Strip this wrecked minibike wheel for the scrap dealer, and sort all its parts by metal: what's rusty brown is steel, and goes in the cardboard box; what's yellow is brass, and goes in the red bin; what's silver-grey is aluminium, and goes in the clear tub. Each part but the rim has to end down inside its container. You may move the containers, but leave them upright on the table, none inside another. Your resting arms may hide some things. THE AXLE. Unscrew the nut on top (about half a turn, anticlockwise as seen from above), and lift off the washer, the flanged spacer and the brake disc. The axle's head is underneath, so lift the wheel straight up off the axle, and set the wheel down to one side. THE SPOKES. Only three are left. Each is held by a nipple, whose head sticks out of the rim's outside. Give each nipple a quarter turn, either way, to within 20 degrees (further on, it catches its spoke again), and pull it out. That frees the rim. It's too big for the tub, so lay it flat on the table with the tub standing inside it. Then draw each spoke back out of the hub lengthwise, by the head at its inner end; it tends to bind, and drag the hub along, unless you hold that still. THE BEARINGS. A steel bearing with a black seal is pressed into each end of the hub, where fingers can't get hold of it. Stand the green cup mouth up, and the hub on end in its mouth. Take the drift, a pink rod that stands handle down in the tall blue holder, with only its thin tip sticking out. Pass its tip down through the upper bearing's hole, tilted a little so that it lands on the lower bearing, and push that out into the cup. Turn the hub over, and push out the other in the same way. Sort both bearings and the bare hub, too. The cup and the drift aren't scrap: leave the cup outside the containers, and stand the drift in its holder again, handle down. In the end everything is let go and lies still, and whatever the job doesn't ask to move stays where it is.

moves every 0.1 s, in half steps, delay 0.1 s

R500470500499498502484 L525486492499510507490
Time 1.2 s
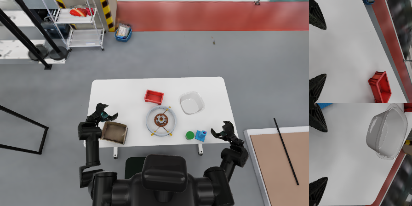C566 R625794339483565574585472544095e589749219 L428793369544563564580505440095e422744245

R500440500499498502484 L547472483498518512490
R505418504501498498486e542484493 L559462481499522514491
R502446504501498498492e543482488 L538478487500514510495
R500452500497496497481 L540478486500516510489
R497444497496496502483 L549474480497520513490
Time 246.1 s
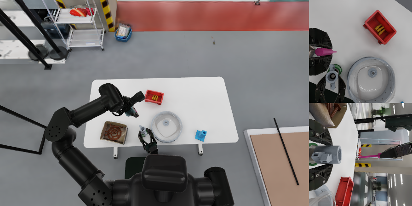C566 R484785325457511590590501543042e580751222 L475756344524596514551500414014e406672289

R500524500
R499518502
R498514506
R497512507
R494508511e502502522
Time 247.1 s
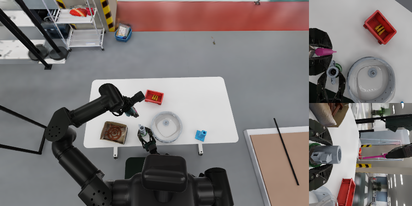C566 R482789328457511589590500544048e580752229 L475756344524596514551500414014e406672289

R504506498498500499511
R503506500
R503506500
R501506498
R501504498
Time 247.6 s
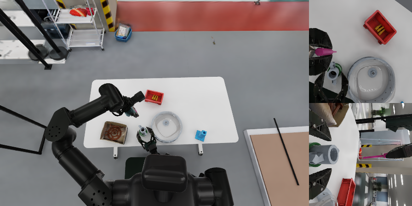C566 R482789328457511589590500544064e580752229 L475756344524596514551500414014e406672289

hold
hold
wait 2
R514496473
R527492447
R528494436
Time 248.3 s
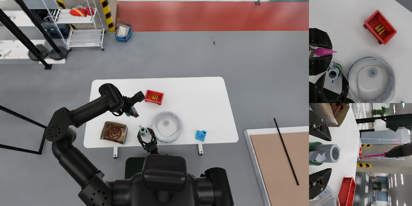C566 R485789325457512590590500543064e582751227 L475756344524596514551500414014e406672289

R525466466503498503488
R525442497507498503488 Le501482498
R521442512507500503490 Le501480498
R518446519507500503482 L497498500
R516440528507498503485 L500500500
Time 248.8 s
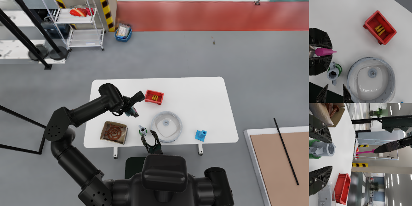C566 R491779321456508589590500544052e591748223 L475755344524596515551500414014e406670289

R517438537507498503488
R516436538509500505481e511496506 L505514471501508498490
R515438535509500505484e507498503 L513520446505518494490
R516444531507500503488 L510526433503522493490
R511460522504500501495 L504522450499516494490
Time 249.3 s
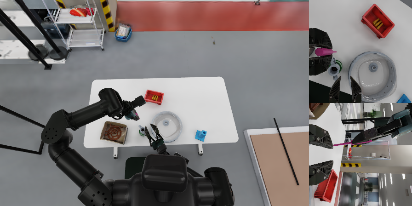C566 R495765329455501589589500545028e595747225 L477758338528595514544501410014e403671286

R506480512 L505518458500512497490
R499492504 L507516462501512496490
R499496502 L507516462501510496490
R499496502 L504514470500508497490
R499496502 L503512477501508498490
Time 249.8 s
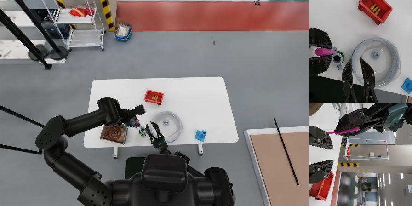C566 R496762330455500589589500545025e596747225 L479761328533594512534500406014e398674280

R499496502 L502510481501506498490
R499496502 L502508481500504497490
L502506481500504497490
L502508481500506497490
L504508483
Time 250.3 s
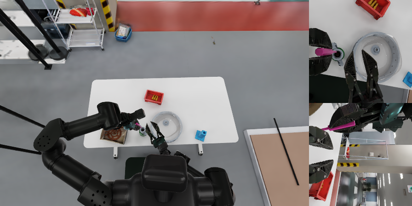C566 R496762331455500589589499545025e596747226 L480763324535593511529501404014e396675278

L502506488
L501504493
L501502496
L501502496
hold
hold
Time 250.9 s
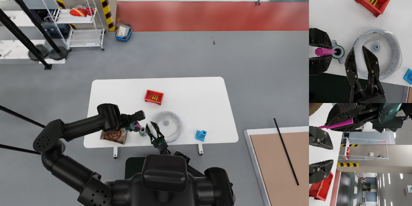C566 R496762331455500589589499545025e596747226 L480764322535593511528500404014e395675277

hold
hold
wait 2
L503510503502500501490
L506520505505500504490
L507530501
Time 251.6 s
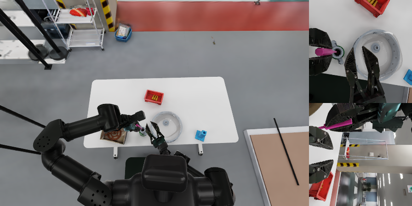C566 R496762331455500589589499545025e596747226 L480765323534593513528503404014e395676278

L507536498
L507538501
L507538501
L507538501
L507538501
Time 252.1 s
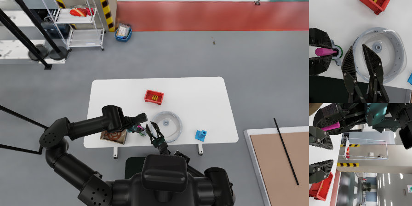C566 R496762331455500589589499545025e596747226 L482773323534593513528503404014e397679280

L504532498
L501526498
L499524502
L499524502
L498500499
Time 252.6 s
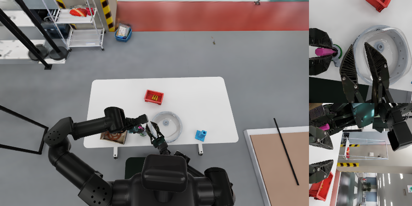C566 R496762331455500589589499545025e596747226 L483779324534593513528503404014e398682281

L500476497e495500493
L494450501e488490486
L491438498
L487432500
L486430502
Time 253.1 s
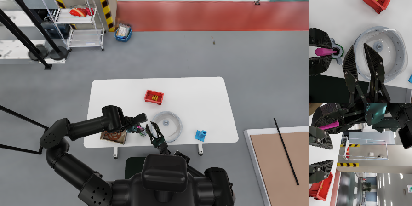C566 R496762331455500589589499545025e596747226 L481769322534593512528502404014e398679281

L497434516500488503490
L509434530497478507490
L521448545495470509490
L524464550495466509490
L522476546491466511490
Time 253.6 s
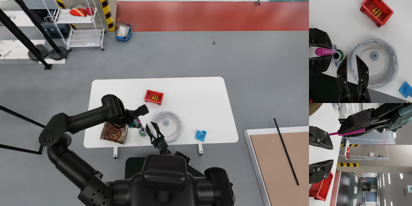C566 R496762331455500589589499545025e596747226 L482756328527595515544501410014e402673285

L519478546493466512490
L512488530497480507490
L510490526497482507490
L510488526494478508490
L512484530497478507490
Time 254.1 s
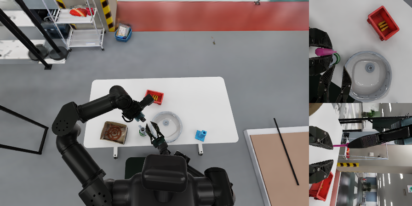C566 R496762331455500589589499545025e596747226 L486752336516598514564501423014e414667294

L505492519499488504490
L506494515497490503490
L506494515497488503490
L506492518499488504490
L504494514497490503490
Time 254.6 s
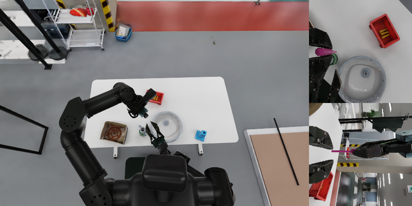C566 R496762331455500589589499545025e596747226 L488750341510599513574502433014e421662298

L506494515497490503490
L506494515499490504490
L506494512499492504490
L502498507
L499500504
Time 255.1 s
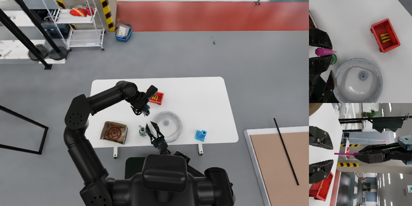C566 R496762331455500589589499545025e596747226 L489749343506599512578503438014e425660299

hold
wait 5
R489498520
R478496537
R485496532
R489500527
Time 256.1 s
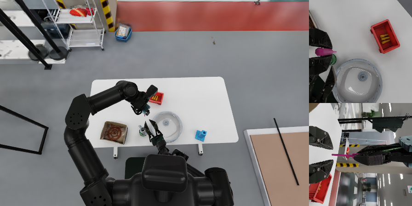C566 R493761335455499589589499545025e593748228 L489749343506599513578503438014e426660299

R489504527
R489500527
R493500518
R494502513
R494504513
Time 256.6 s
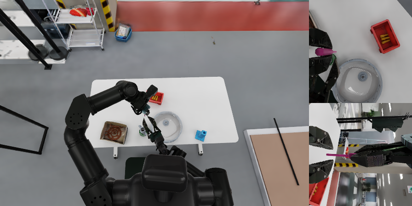C566 R490760340455499589589499545025e589750232 L489749343506599513578503438014e426660299

R495504516
R495504516
R495502516
R496502515
R498502509500500500475
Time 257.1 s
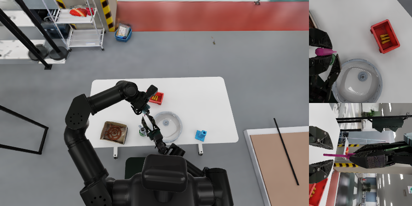C566 R489760343455499589589499545025e587751234 L489749343506599513578503438014e426660299

R500504503500500500475
R502504501499500502483
R502502501499500502495
R502502501500500500495
R500502500500500500495
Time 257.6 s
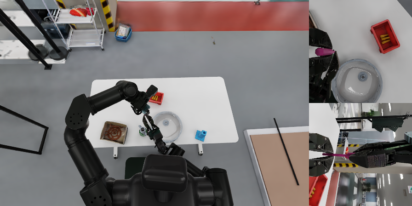C566 R488761344455499589589500545006e587751235 L489749343506599513578503438014e426660299

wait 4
L501500498500500500522
L501500498500500500522
L500500500500500500519
L500500500500500500509
hold
hold
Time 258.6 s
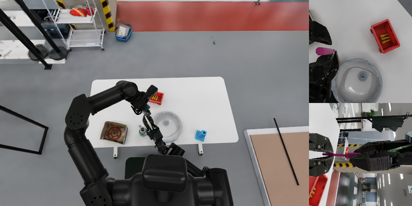C566 R488761344455499589589500545006e587751235 L489749343506599512579503438034e425660299

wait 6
L483494479
L465490457
L454486448
L454486448
R527490504496498492496 L473490470
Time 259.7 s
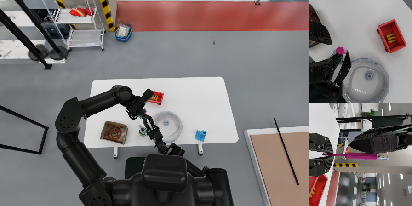C566 R488761344455499589589500545006e589750235 L482747333506599512578503438035e417659295

R555480508493496484496 L491496492
R570470512495496483496
R567468510495496483496
R569472509493496479496
R565468511495496481496
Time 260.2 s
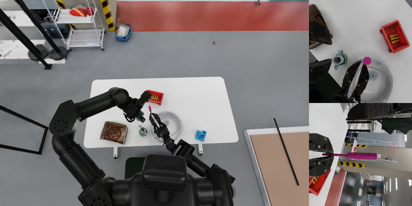C566 R503756345452513587586489549006e602745236 L481746332506599512578503438035e414658292

R566466514495496483496
R568466514494496482496
R568466514497496482496
R566464514497496482496e544466509
R568468514495496481496e540466511
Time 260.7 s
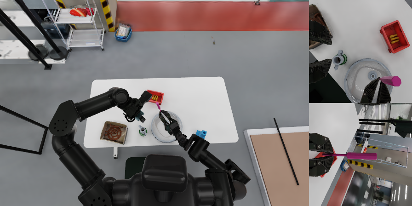C566 R519750348452527583582479554006e616736239 L481746332506599512578503438035e414658292

R566464514497496482496
R570470512496496479496
R571468511496496479496
R568468511498496480496
R569470509499496479496
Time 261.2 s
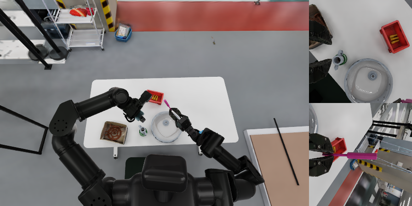C566 R535744349454539579575469559006e626725242 L481746332506599512578503438035e414658292

R575474506500496474496
R570476505502496476496
R568484498502496476496e537438486
R573490492501496473496e539430477
R562490493503496477496
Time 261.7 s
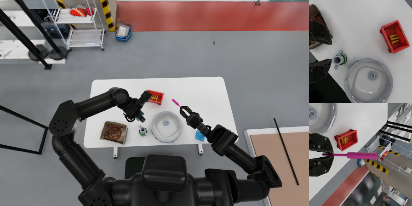C566 R551740349459548578565456562006e635711241 L481746332506599512578503438035e414658292

R562494490504494475496
R568502483505494471496
R550504486505496478496
R545510479506494479496
R555512473510492472496
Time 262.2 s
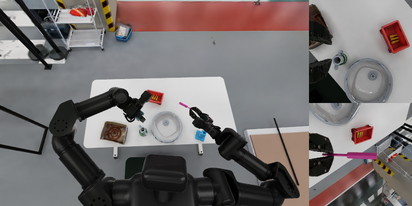C566 R567738346466551579549438561006e640699230 L481746332506599512578503438035e414658292

R561524462511494470496
R557526458513492472496
R555532457513492472496
R558534457514494470496
R554536458513494472496
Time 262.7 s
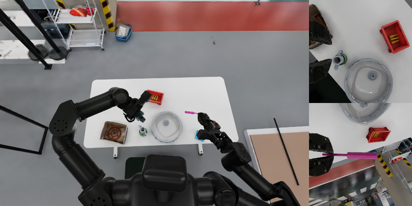C566 R580742337474548584524419554006e637696210 L481746332506599512578503438035e414658292

R547532463512494476496
R538524472507496482496
R532520477506498487496
R525512484507498488496
R522514485504498488496
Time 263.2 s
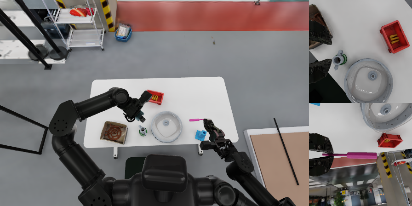C566 R588747331477544587509412547006e633691198 L481746332506599512578503438035e414658292

R517510488505498491496
R516508490503498493496
R515508491502498494496e490502484
R513506493506494487496e492498488
R513506493508492478496
